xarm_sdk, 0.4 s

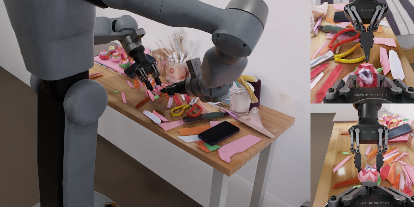R 333 -108 74, 11 89 -45, 99 -12 0, 0. L 339 -77 58, -10 -75 -66, -99 13 0, 35. Camera -479 -906 662, 61 62 -49, 72 -70 0
right.set_servo_cartesian([332.8, -108.0, 73.6, -179.9, -63.1, 83.1])
right.set_gripper_position(0)
left.set_servo_cartesian([339.4, -76.7, 58.3, -179.8, -48.7, -97.6])
left.set_gripper_position(291)

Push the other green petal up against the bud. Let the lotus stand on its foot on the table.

right.set_servo_cartesian([327.1, -118.8, 65.2, -180.1, -63.1, 82.8])
left.set_servo_cartesian([339.2, -76.7, 58.3, -179.7, -48.8, -97.7])
left.set_gripper_position(266)
